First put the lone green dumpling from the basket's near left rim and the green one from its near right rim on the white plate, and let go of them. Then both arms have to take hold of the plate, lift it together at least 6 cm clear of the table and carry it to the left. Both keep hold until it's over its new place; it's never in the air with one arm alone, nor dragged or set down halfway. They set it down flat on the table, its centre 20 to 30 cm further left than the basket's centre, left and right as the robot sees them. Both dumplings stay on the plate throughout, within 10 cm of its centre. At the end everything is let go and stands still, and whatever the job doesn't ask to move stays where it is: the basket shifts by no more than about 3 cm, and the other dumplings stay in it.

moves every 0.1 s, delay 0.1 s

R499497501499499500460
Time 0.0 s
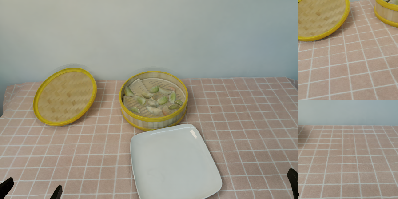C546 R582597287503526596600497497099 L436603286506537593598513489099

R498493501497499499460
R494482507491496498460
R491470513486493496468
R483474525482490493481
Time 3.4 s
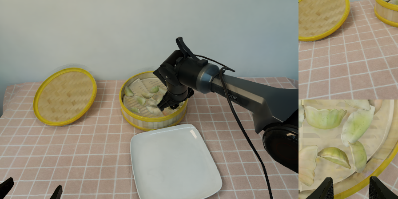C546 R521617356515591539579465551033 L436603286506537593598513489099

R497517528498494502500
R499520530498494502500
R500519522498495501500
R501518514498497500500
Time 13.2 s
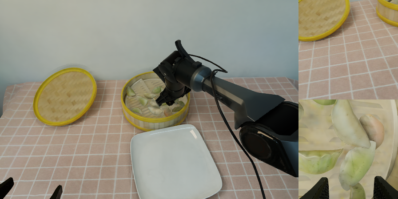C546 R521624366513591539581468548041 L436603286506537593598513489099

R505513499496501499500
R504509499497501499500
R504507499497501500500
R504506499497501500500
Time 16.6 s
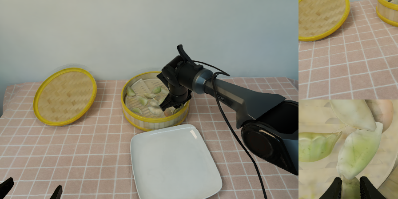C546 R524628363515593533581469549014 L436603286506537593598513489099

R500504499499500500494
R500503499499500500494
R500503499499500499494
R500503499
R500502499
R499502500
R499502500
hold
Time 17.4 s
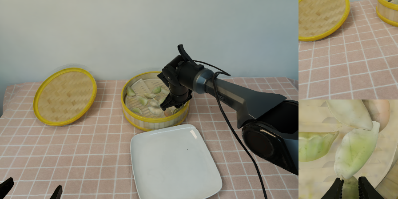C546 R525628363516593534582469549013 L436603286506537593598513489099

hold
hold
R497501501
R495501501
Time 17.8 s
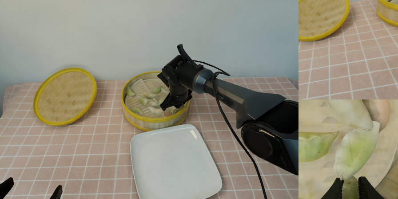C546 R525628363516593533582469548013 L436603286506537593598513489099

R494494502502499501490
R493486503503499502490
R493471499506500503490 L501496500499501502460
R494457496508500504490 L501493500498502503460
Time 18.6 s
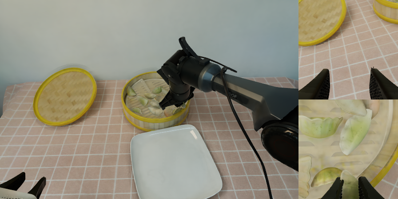C546 R524619357516592537583468545013 L437597287507543590596520483037

R495487422500508501490 L525493542481523530500
R494496422499508502490 L529498550482525530500
R495505431499507502490 L535501559482526529500
R495512440500507502490 L540502565483527528500
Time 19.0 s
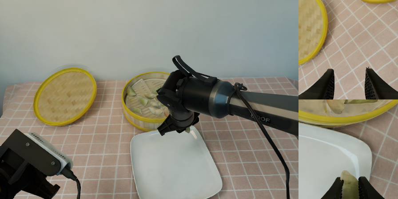C546 R523616327523592531586466538013 L446592302510566575574545451028

R495518461502505503490 L544508568483527525500
R495522479503503504490 L545514568483528524500
R494523493503501505490 L545523565483528524500
R495524500503500504490 L547526562483528522500
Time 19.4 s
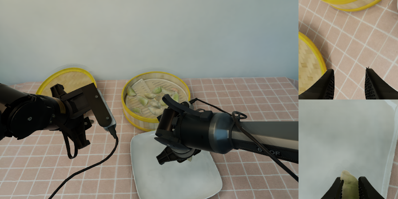C546 R523624313526592529587465534013 L460594326508581558539551423028

R495521502502499503490 L547533558482529521500
R496516503502499503490 L547538555481530520500
R496507503502499503490 L542541544482529518500
R495502502502500503490 L537541535483527516500
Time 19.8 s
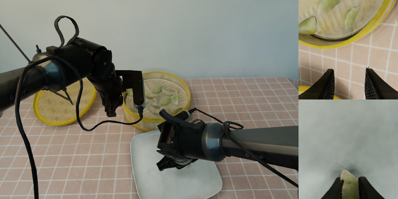C546 R523632313525592529588466534013 L475604348504592540500540408028

R496498502502500503490 L525531519487519511500
R496496502502500503490 L516521507490512507500
R496496502502499503519 L508510499494506503500
R497496502502499502519 L504505497496503501500
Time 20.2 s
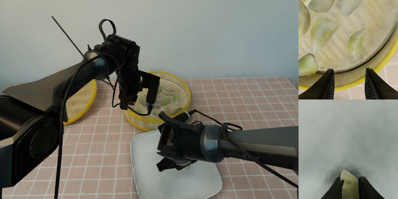C546 R523634313525592529588466533016 L483613357499596528476527407028

R497495502502499502513 L503503496497501501500
R497495501 L503503495
R498496501 L502504495
R498496501 L502504495
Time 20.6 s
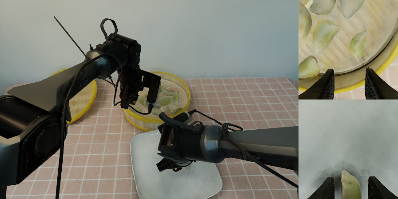C546 R523634313524592530588466533031 L484613357499596528475527407028

R498496501 L502503496
R499498500 L502502498
hold
hold
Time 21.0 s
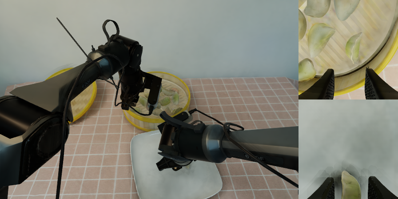C546 R523633313523592531588467533031 L484614356498597526475525406028

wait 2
R500497500 L500502500
R500493499 L501504500500501501500
R499482498 L504513502499502503500
R498471497 L506521503498502506500
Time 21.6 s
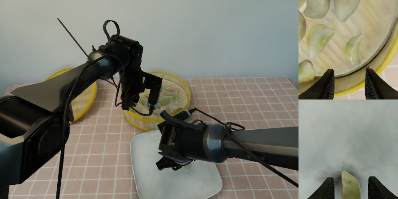C546 R522631313522592532589467533031 L485615356498597525474524406028

R502469497498501502500 L506526504498502508500
R505471497496501504500 L505528504498502509500
R518485500490503513500 L502523505499501507500
R531497504486504522500 L499518506500500505500
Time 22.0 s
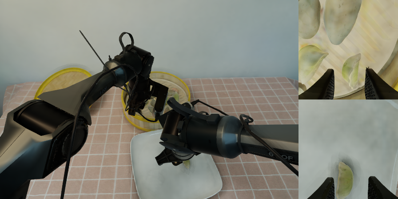C546 R522622313518594530590472534031 L488624357493597522470519407028

R541506507481506530500 L497513505501500503500
R542510508480505536500 L496510505
R539509508481505536500 L497507505502500501495
R535507508484504535500 L497506504502499501495
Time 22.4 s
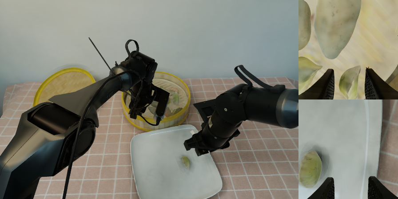C546 R536624314488599509596509527031 L488628357490597521469517407027

R522504506489502526500 L497504504
R513504501491500518500 L496503503
R503504496494499509500 L497502503
R499504495496499505500 L497502503
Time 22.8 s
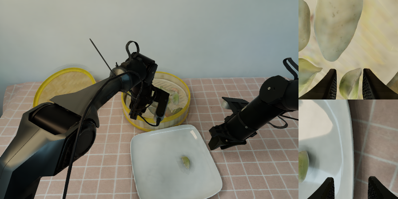C546 R544624317462593501591537521031 L488629357490597521469517406023

R499503496497500503500 L497501503501500501483
R500504496497500502500 L497501502501500501483
R500504497497500502500 L498501502500500500492
R500503497497500502500 L499501501500500500492
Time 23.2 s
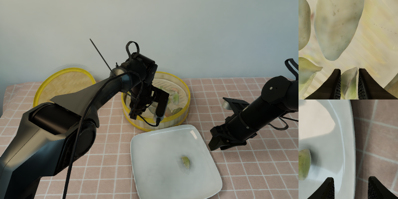C546 R544624317460592500590539521031 L487629358490597522469518407015

R500503497497500501500 L499501501500500500492
R500502498
hold
hold
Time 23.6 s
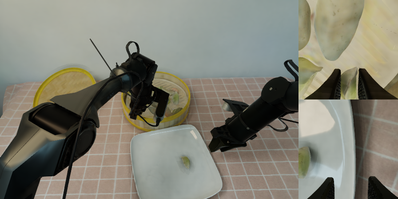C546 R544625316459591497589540520031 L487629358489597522469518407015

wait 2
L501500501
L502500502
L503493503502500499490
L504485503503500499490
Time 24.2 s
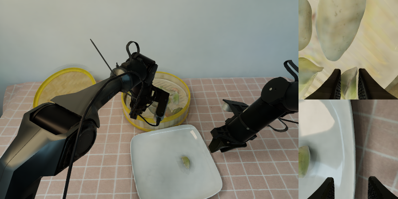C546 R544625316459591497589541520031 L488629358490597523469518407015

L503470502506500497490
L503455501509499496490
L503447497510495494490
L504446493510491493490
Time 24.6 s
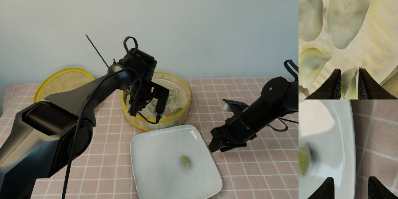C546 R544625316459591497589541520031 L488623359491596527470523408015

L507461484507483492490
L509475477503478492490
L511486469500470491490
L512492463498465490490
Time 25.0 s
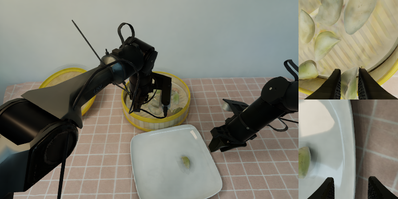C546 R544625316459591497589541520031 L490613354493595532490531405015

L512493457496459489490
L512494453495456488490
L512493451495455488490
L513494451494455488490
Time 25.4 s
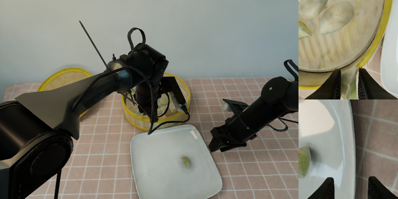C546 R544625316459591497589541520031 L494613342490596525534527410015

L514495450494454487490
L514495450493454487490
L514495451493456487490
L514494453494457488490
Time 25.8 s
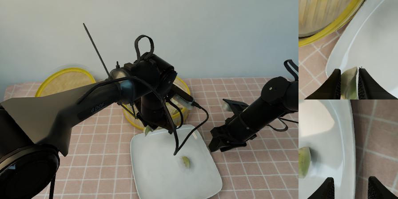C546 R544625316459591497589541520031 L498614327492598515577516438015

L513497459494463490490
L512500465495467491490
L510508474496475493490
L509514480496481495490
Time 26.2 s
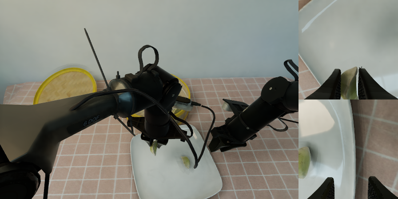C546 R544625316459591497589541520031 L501616314495600506596507473015

L507521487497489497490
L505527491497494499490
L503532494497497501490
L502534495497498501490
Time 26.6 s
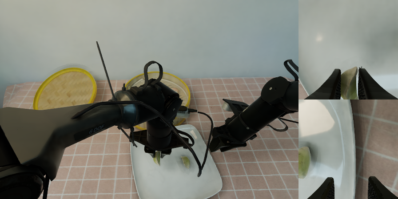C546 R544625316459591497589541520031 L502624311496600503599504485015

L503527496497499501490
L503520497
L503511497
L503505497
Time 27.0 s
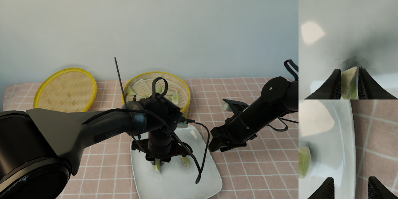C546 R544625316459591497589541520031 L502633311494600501599506485015

L503501496
L502500496
L502500496499499499517
L502500496499499499517
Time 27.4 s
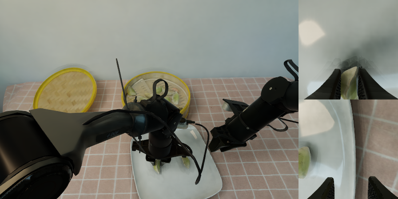C546 R544625316459591497589541520031 L502634311494600501599506485017

L502500496499499499512
L502499497
L501498498
L501498499
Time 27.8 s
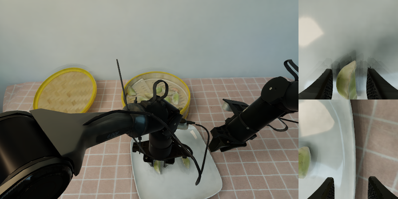C546 R544625316459591497589541520031 L503635310495600500599505486031

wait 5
L500496500
L500493500
L500480500
L500468500
L498464500501499498500
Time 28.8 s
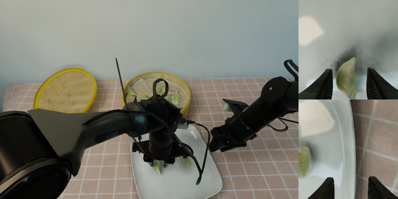C546 R544625316459591497589541520031 L503632310495600500599505486031

L495467499501497497500
L483480494503492490500
L472492490505487484500
L462502489508481477500
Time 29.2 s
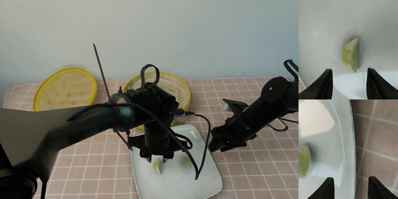C546 R544625316459591497589541520031 L500623307500600501600500491031

L460505490511479473500
L462504492512480473500
L465502494512481475500
L476499499510487482500
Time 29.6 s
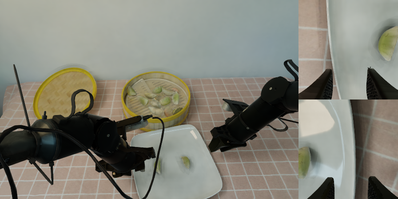C546 R544625316459591497589541520031 L486625301527596512595472513031

L484498502508492489500
L492497504505496495500
L496498504504499498500
L497498504
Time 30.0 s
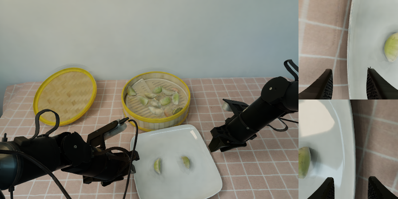C546 R544625316459591497589541520031 L482625300538590520589458521031

L497498504
L497499503
L497499503
L498499502
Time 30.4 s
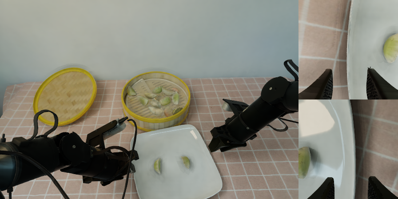C546 R544625316459591497589541520031 L482625301538590521588458520031

L499499501
hold
hold
hold
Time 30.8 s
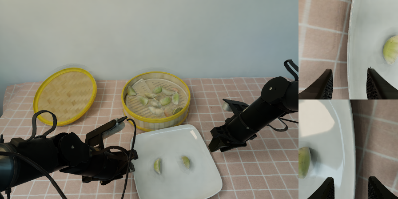C546 R544625316459591497589541520031 L481625301538590522588458520031

R499501500 L501501501
R499502500 L501503501
R497508500 L504508503
R494514500500499501500 L506514504
R492518500 L508520504
R491521500 L510522504498500501500
